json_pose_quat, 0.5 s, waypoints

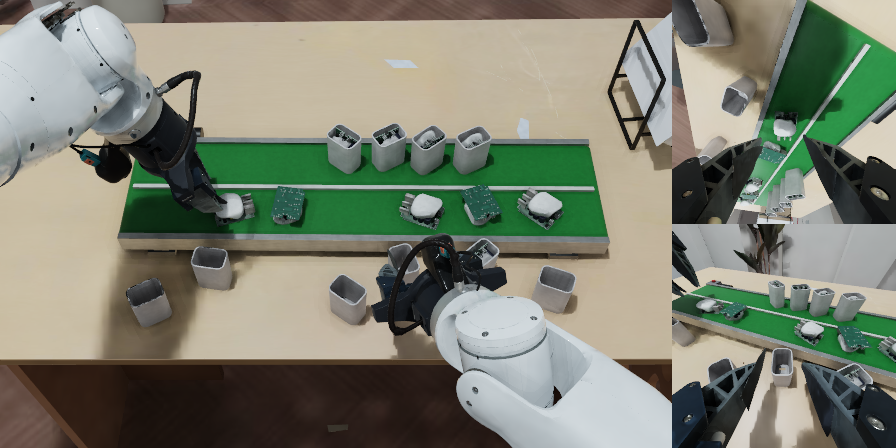R 501 -54 76, 77 27 -58, 33 -94 0, 43. L 583 189 101, 11 -36 -93, 92 38 -4, 50. Camera 3 -3 869, 57 4 -82, 4 -100 -2
{"right": {"position": [0.501, -0.054, 0.076], "rotation": [0.077, -0.876, -0.151, -0.451], "gripper": 0.043}, "left": {"position": [0.583, 0.189, 0.101], "rotation": [0.147, 0.542, 0.818, -0.121], "gripper": 0.050}}

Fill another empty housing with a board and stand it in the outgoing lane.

{"right": {"position": [0.496, -0.052, 0.075], "rotation": [0.076, -0.875, -0.148, -0.454]}, "left": {"position": [0.585, 0.193, 0.100], "rotation": [0.142, 0.570, 0.803, -0.098], "gripper": 0.051}}
